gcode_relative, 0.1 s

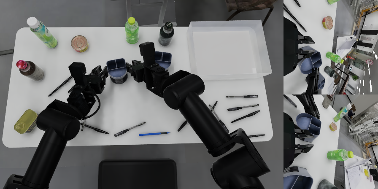R 607 18 80, 57 49 -66, 42 -86 -27, 25. L 587 142 83, 80 -30 -51, -20 -95 25, 24. Camera 302 6 847, 22 -4 -98, -4 -100 3

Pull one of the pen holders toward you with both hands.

T1 G91 G1 X-5.8 Y1.3 Z-0.7 A0.4 B0.1 C-0.3 S26.3
T2 G91 G1 X-3.8 Y1.6 Z-1.2 A0.1 B0.1 C-0.4 S26.0
